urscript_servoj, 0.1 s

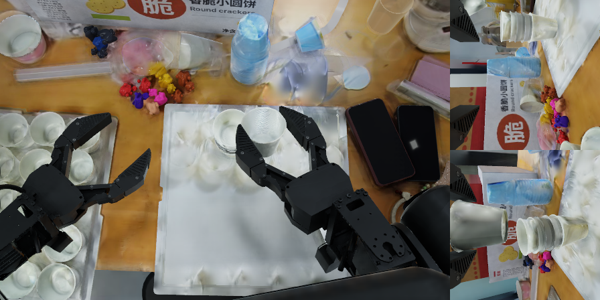R joints -62 -62 111 -156 116 7 84, 331 -53 221, 88 29 -37, -27 96 10, 65. L joints -20 96 -64 -136 -125 18 -4, 364 150 178, 60 -76 -26, 79 62 0, 84. Camera 159 34 798, 24 -4 -97, -18 -98 0
servoj([-1.0751, -1.0831, 1.9383, -2.7199, 2.0203, 0.1262, 1.4580]) # right
rq_move(101) # right
servoj([-0.3454, 1.6754, -1.1156, -2.3737, -2.1874, 0.3199, -0.0749]) # left
rq_move(56) # left

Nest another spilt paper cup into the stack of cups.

servoj([-1.0074, -1.0064, 1.9692, -2.6378, 2.2593, 0.1345, 1.5128]) # right
rq_move(113) # right
rq_move(55) # left
